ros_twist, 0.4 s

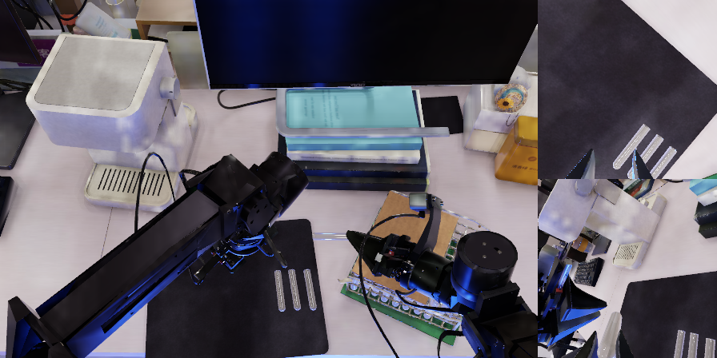R 341 -93 192, 59 78 -22, 34 -49 -80, 10. L 352 76 141, 26 13 -96, 70 -71 10, 21. Camera 3 -1 866, 54 4 -84, 2 -100 -4

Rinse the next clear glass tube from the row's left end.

right_twist: {linear: {x: 0.018, y: -0.107, z: 0.008}, angular: {x: -0.34, y: -0.07, z: 0.27}}
right_gripper: {position: 0.005}
left_twist: {linear: {x: -0.022, y: -0.035, z: -0.047}, angular: {x: 0.03, y: 0.03, z: -0.24}}
left_gripper: {position: 0.020}
